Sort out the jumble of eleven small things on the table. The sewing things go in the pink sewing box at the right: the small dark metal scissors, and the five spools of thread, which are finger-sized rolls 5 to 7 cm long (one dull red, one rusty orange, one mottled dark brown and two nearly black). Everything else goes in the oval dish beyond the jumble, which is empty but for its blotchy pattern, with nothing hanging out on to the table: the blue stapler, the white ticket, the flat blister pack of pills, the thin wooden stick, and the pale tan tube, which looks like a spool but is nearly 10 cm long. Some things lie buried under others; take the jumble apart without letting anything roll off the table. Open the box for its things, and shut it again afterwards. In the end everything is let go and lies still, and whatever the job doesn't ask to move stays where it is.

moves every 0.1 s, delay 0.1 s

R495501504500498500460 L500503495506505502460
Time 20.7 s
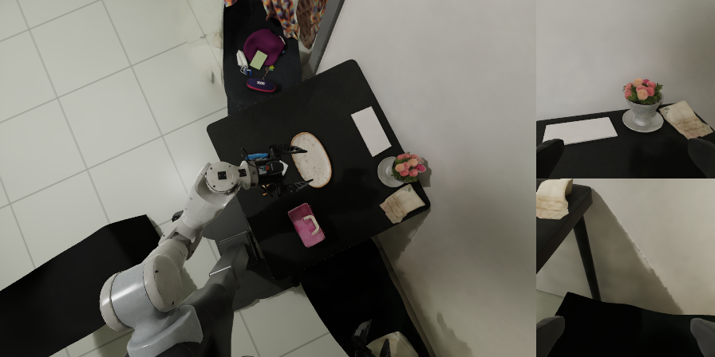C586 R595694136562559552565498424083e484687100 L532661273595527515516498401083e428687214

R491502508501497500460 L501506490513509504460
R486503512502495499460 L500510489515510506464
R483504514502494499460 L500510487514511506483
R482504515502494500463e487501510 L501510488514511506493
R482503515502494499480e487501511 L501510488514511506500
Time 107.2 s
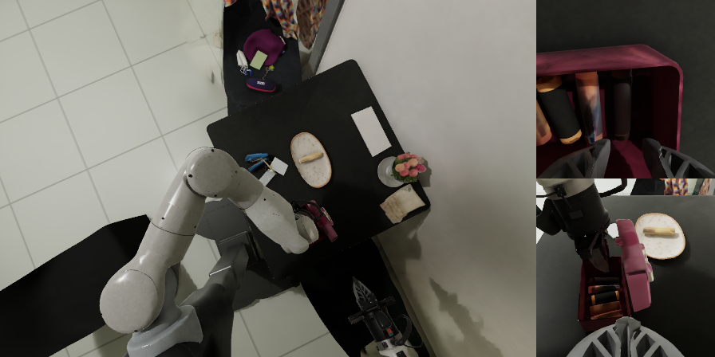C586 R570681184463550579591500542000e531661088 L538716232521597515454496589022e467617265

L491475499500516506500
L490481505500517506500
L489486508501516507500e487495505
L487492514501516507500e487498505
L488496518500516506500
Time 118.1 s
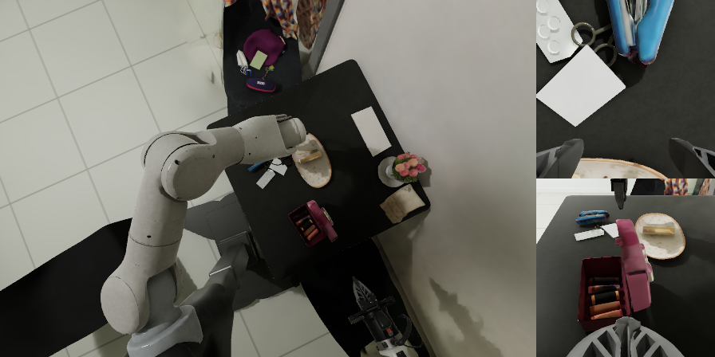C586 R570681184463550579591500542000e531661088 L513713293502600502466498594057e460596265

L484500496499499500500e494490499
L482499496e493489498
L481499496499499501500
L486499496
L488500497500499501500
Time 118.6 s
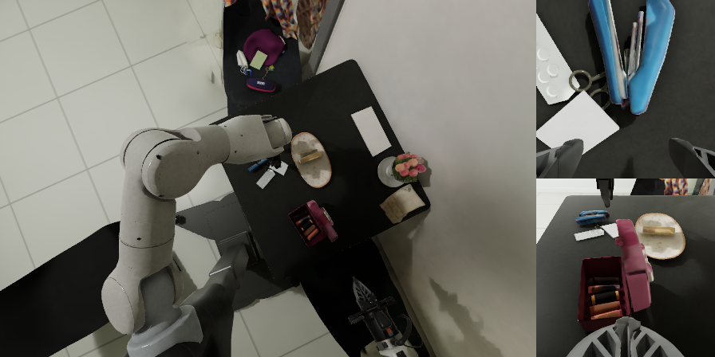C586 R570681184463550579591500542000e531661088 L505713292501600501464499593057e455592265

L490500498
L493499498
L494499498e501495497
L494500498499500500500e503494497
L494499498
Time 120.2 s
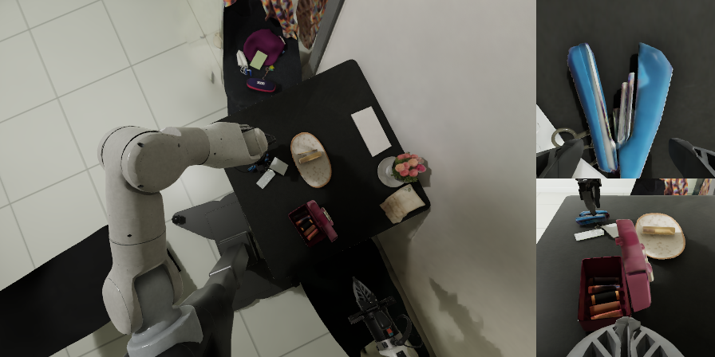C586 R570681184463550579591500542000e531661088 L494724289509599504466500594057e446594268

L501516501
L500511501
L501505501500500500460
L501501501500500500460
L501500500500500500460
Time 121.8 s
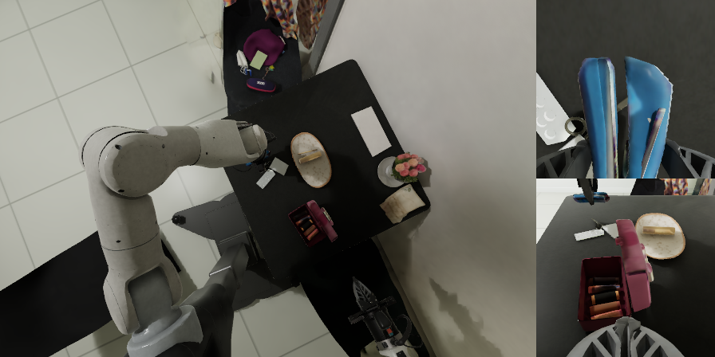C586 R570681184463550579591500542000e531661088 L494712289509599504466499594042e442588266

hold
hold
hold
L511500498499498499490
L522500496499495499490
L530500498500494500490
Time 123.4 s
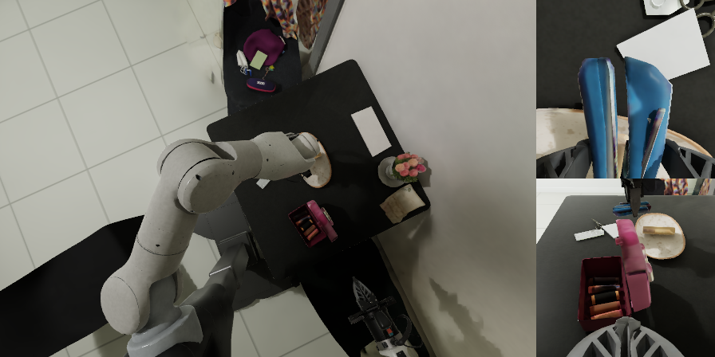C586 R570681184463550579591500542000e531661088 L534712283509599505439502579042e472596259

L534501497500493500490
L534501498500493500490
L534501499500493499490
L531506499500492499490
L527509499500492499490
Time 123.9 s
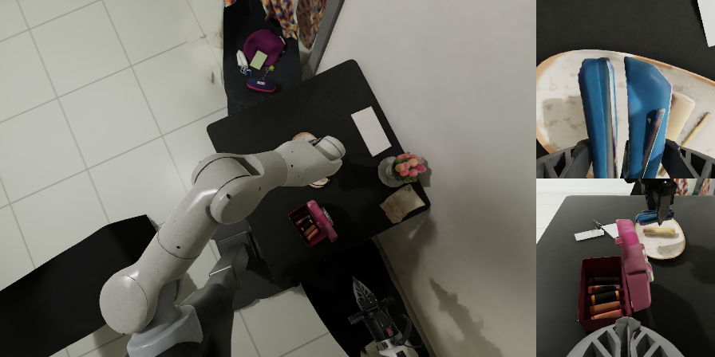C586 R570681184463550579591500542000e531661088 L551714280509599505429503570042e482604254

L518508501501494500490
L510510502501497500490
L505513501500498500490
L501514500
L502510501e499511502
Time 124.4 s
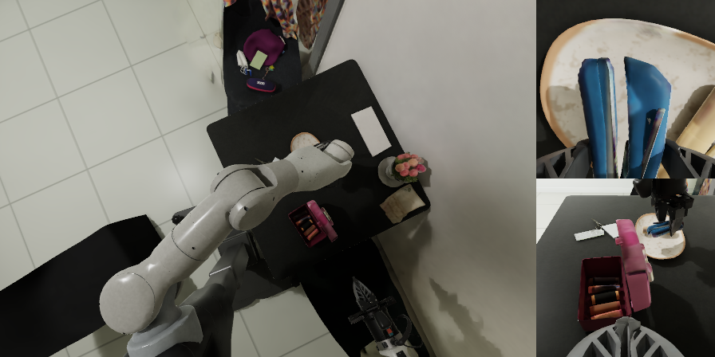C586 R570681184463550579591500542000e531661088 L556720280508599506424503565042e488612250

L502508501500499499490e499510502
L501505501
L500505501
L500506501
L500507501
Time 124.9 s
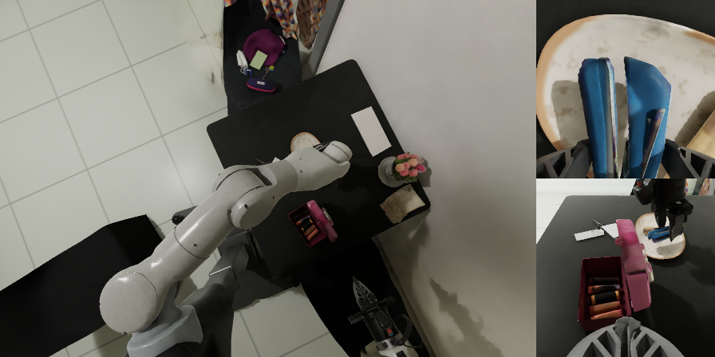C586 R570681184463550579591500542000e531661088 L556723280509599505424504565042e488616250

L501506502
L501503502501499500526
L500501501500500500526
L500500500500500500521
hold
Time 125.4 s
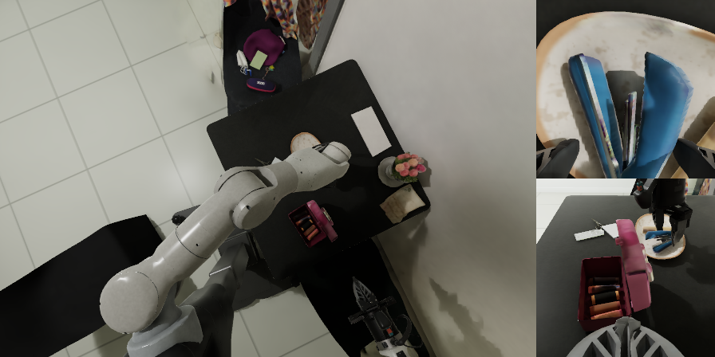C586 R570681184463550579591500542000e531661088 L556724280509599506424503565066e488617250

hold
hold
hold
hold
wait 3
L500492500
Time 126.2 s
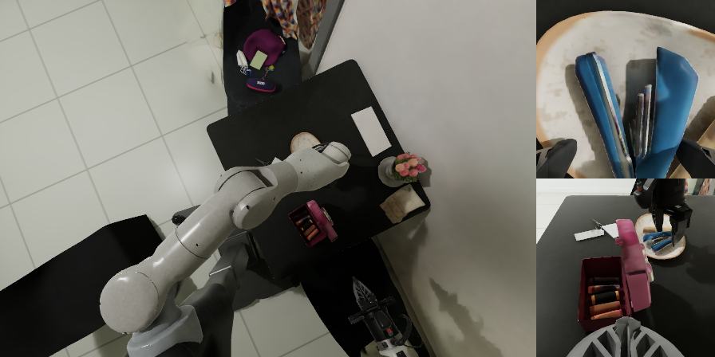C586 R570681184463550579591500542000e531661088 L556724280509599506424503564066e488616250

L500483500
L500478501500505500500
L498480500500511501500
L493485501500515501496
L489488501500516501500
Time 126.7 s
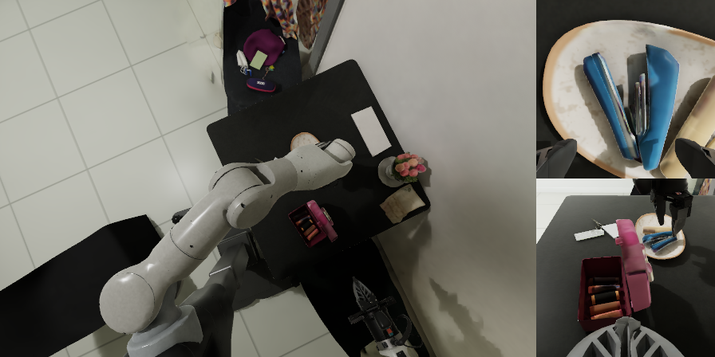C586 R570681184463550579591500542000e531661088 L555716280509599504434503575065e486610252

L486493500501516502500
L487495498501517502500
L485497498500518502500
L484497500500518502500
L483499499500517502500
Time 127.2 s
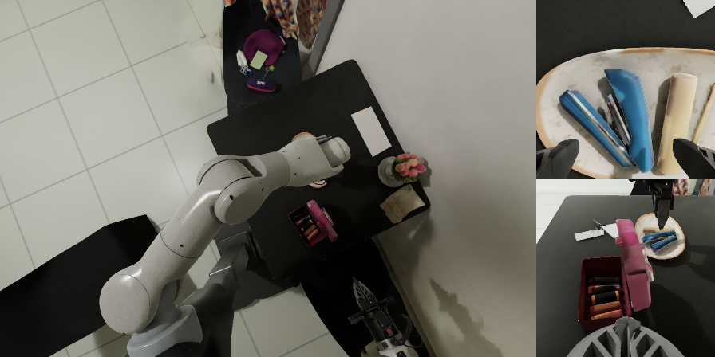C586 R570681184463550579591500542000e531661088 L548713280507600503461500592063e481604255

L482499499500517502500
L481499499500517502500
L481499499500517501500
L480500499500517501500
L479500499500517502500
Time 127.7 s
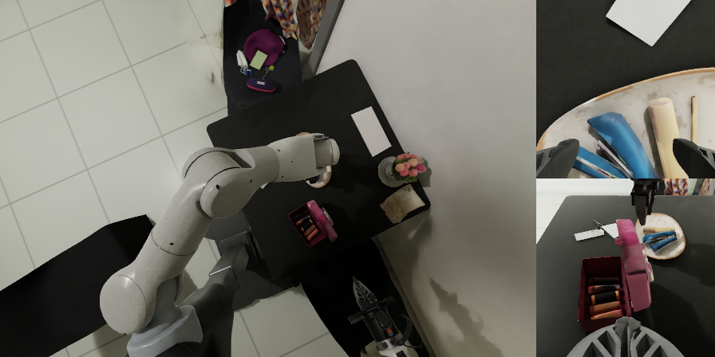C586 R570681184463550579591500542000e531661088 L538713279505600501493499600063e476600257

L480500498500518502500e497488498
L481500499500518502500e497488498
L480499500500517502500
L481499500500516502500
L488500500500510501500
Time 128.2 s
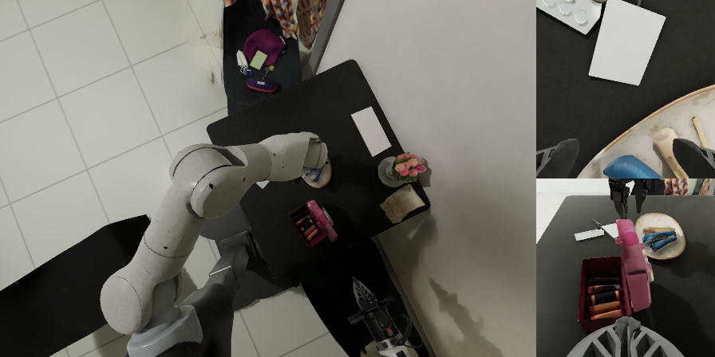C586 R570681184463550579591500542000e531661088 L528713279502600500526499597063e474595258

L490500499500509501500
L488499500501511501500
L488499500501510501500
L492500500500506501500
L494500501500504501500
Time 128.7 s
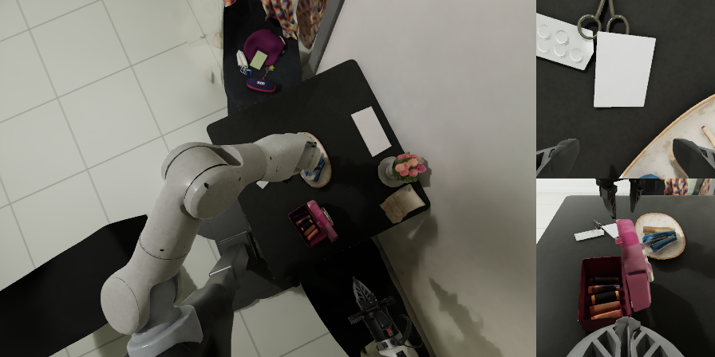C586 R570681184463550579591500542000e531661088 L524713278501600500540500591063e472592258

L493499501500505500500
L493499501500506500500
L492500501500506501500
L493500500500506501500
L495500500501504501500
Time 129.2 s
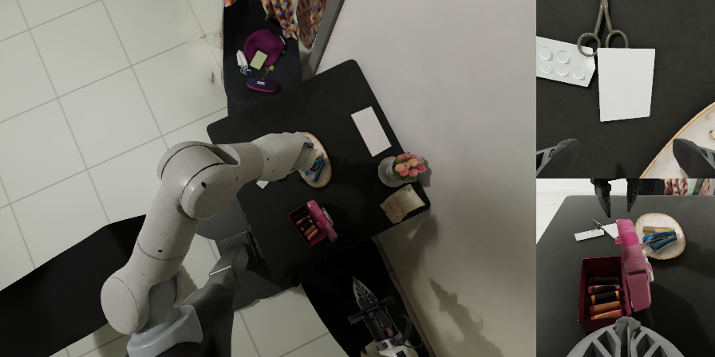C586 R570681184463550579591500542000e531661088 L520713278500600500550500587063e471591258

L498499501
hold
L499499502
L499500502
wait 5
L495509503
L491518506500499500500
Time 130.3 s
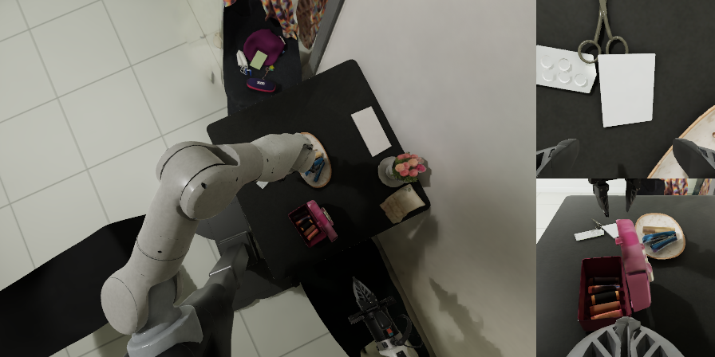C586 R570681184463550579591500542000e531661088 L520714279500600501551499586063e471592258

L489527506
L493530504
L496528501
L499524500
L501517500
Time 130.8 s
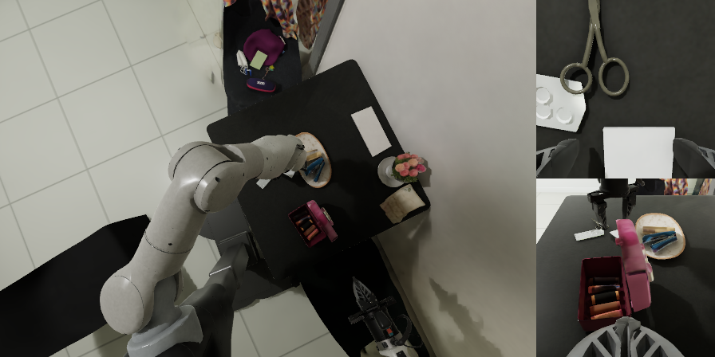C586 R570681184463550579591500542000e531661088 L516728281499600501550500586063e473600260

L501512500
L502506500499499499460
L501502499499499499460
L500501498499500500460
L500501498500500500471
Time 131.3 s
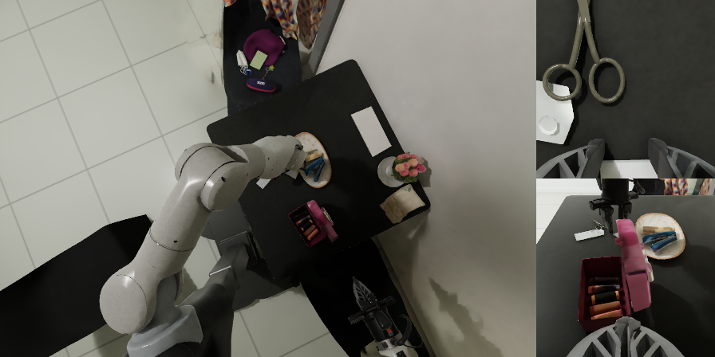C586 R570681184463550579591500542000e531661088 L516730281500600500550500587022e474603260

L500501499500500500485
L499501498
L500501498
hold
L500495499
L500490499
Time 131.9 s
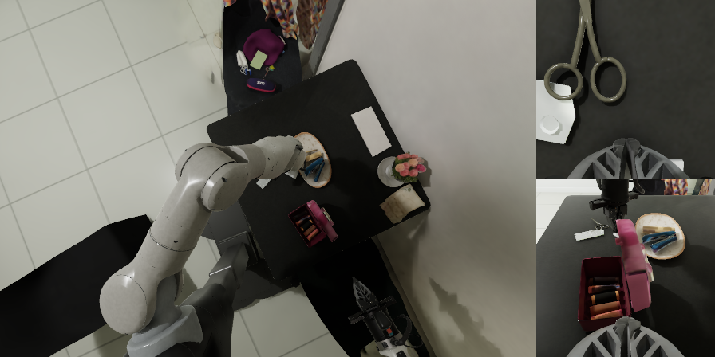C586 R570681184463550579591500542000e531661088 L516730280500600500550500587000e473602260

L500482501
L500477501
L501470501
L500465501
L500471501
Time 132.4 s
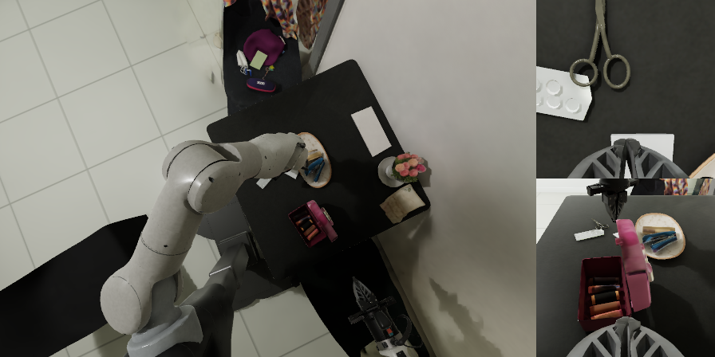C586 R570681184463550579591500542000e531661088 L516717280500600500550500587000e471595259

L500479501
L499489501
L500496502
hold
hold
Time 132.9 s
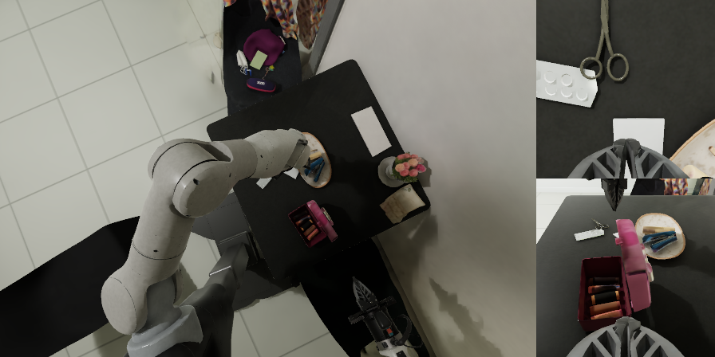C586 R570681184463550579591500542000e531661088 L516712281500600500550500587000e469590258

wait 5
L507500498500500500540
L514501496500500500540
L518501495500500499540
L515501497500500499528
L512501497500500500514
L510502498500500500505
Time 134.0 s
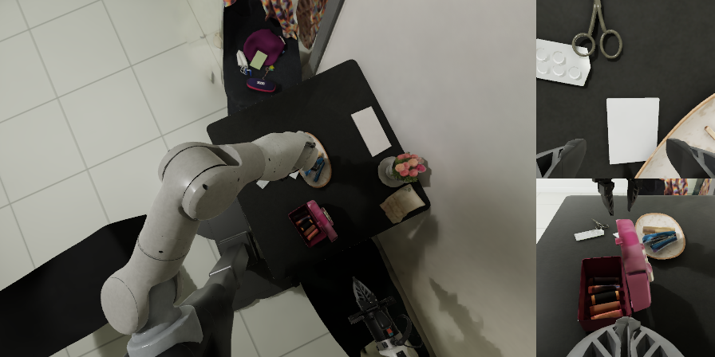C586 R570681184463550579591500542000e531661088 L523712279500600500550500587057e472592257

L508501499
L506501499
L507501498
L507501498
L508501498
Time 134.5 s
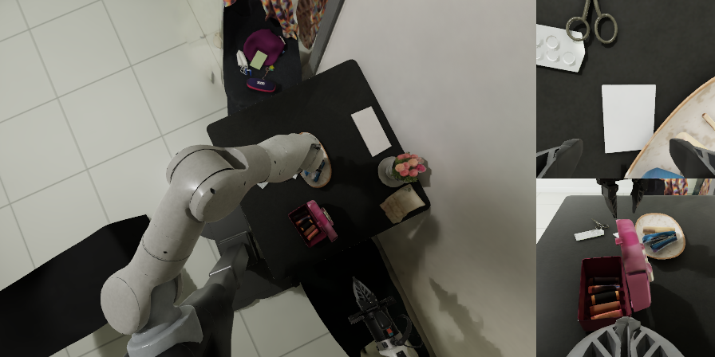C586 R570681184463550579591500542000e531661088 L526713278500600500550500587058e474593256

L506501498
L503501499
hold
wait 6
L495509502
L490517505
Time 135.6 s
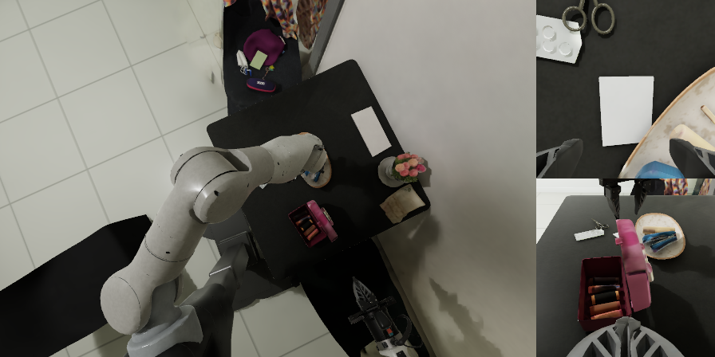C586 R570681184463550579591500542000e531661088 L527714278501600500550500587058e476595256

L488526506
L490530506
L494528503
L498524501
L501517501
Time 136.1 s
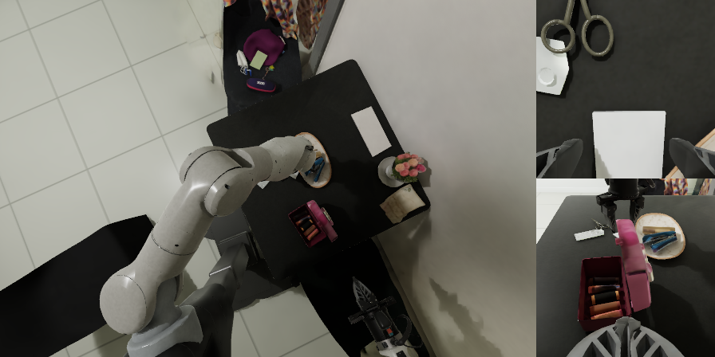C586 R570681184463550579591500542000e531661088 L523728279500600500550500587058e477602258

L501512501
L501506501501500500460
L500502500500500500460
L499501498499500500460
L499501499500500500460
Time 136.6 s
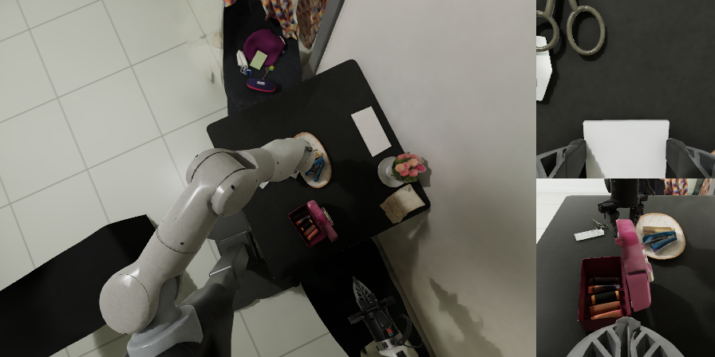C586 R570681184463550579591500542000e531661088 L524730280500600500550499587050e478606258

L499501499500500500460
L498500499
L497499498
L490497498
L485495499
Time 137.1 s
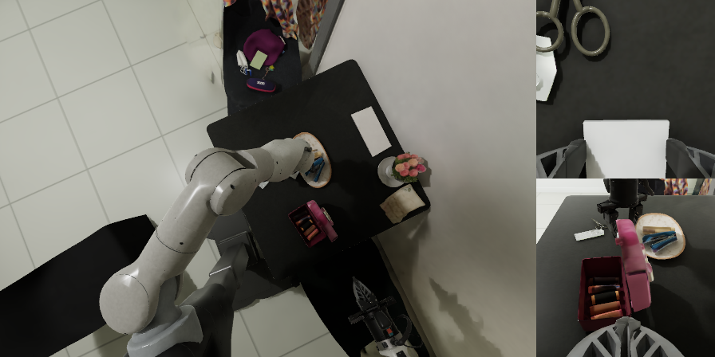C586 R570681184463550579591500542000e531661088 L522730279500600500550500587050e477604258

L489484500
L495474499
L499466501
L498464500
L500471500
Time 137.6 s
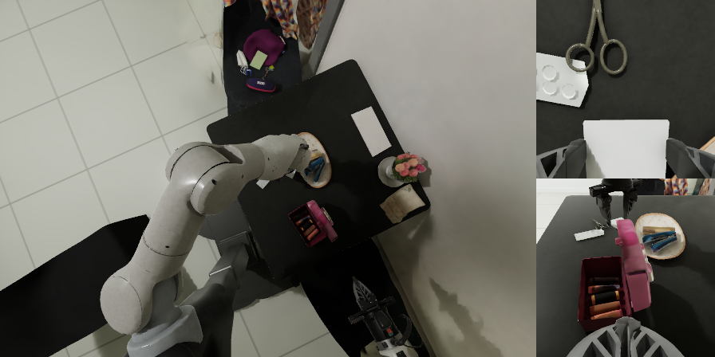C586 R570681184463550579591500542000e531661088 L519717279500600500550500587050e472595259

L500480500
L498490501
L499496501
hold
hold
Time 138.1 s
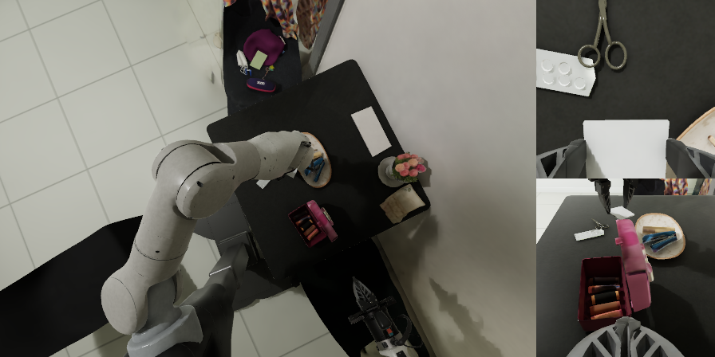C586 R570681184463550579591500542000e531661088 L519712279500600500550500587050e470591258

hold
L507500509501498500490
L514500518501495499490
L520501524502494497490
L522501527503494497490
L523501527502493498490
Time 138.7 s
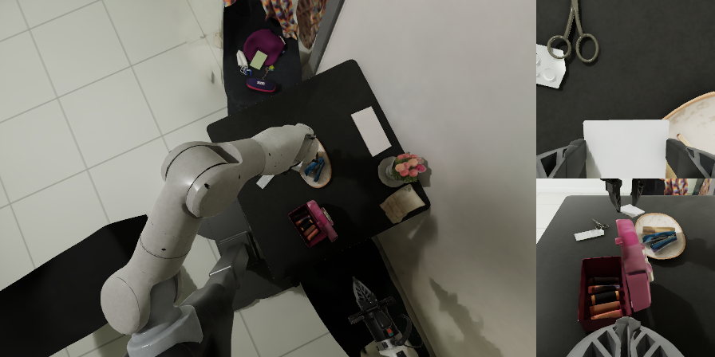C586 R570681184463550579591500542000e531661088 L526712287503600502543497590050e473596258

L523500528502493497490
L522502529503493497490
L522503527503493497490
L520510523503493497490
L516515519503493497490
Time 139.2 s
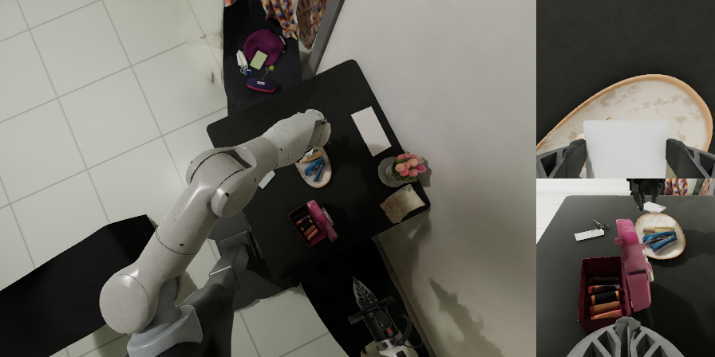C586 R570681184463550579591500542000e531661088 L536714299506600506532492594050e479606257

L510513513502495498490
L505512507501497499490
L502513502
L501513500
L502509501
